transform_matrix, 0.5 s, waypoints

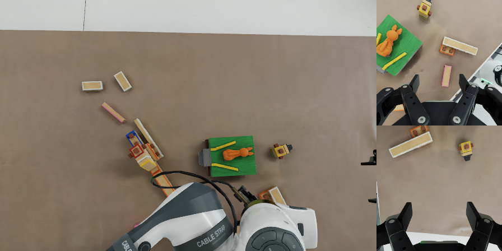R 407 -429 300, -2 5 -100, 100 9 -1, 79. L 336 -195 224, -1 -26 -97, -72 -67 18, 76. Camera 452 1 864, 15 -2 -99, 0 -100 2
right matrix: -0.085 0.996 -0.018 0.407 0.995 0.086 0.050 -0.429 0.051 -0.014 -0.999 0.300; gripper: 0.079
left matrix: 0.697 -0.717 -0.008 0.336 -0.694 -0.673 -0.256 -0.195 0.178 0.184 -0.967 0.224; gripper: 0.076

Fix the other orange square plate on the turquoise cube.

right matrix: -0.093 0.996 0.004 0.398 0.996 0.093 -0.001 -0.443 -0.001 0.004 -1.000 0.307
left matrix: 0.463 -0.881 0.101 0.322 -0.847 -0.473 -0.242 -0.269 0.261 0.026 -0.965 0.206
